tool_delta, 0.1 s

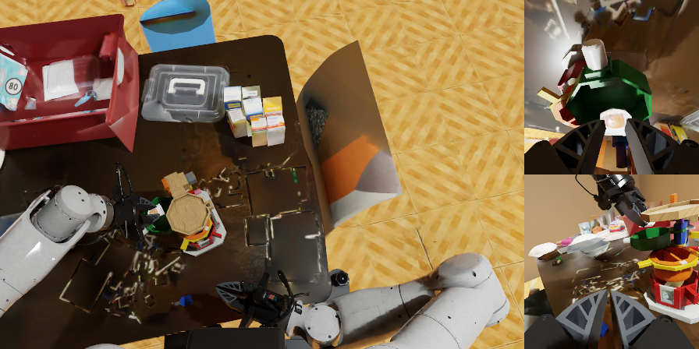R -109 1035 125, -91 20 37, 41 22 89, 4. L -286 1010 315, 44 85 27, -50 -2 87, 27. Camera 1194, -1 92 38, 100 1 0

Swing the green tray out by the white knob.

R500500500500500500499 L500500503501499499473
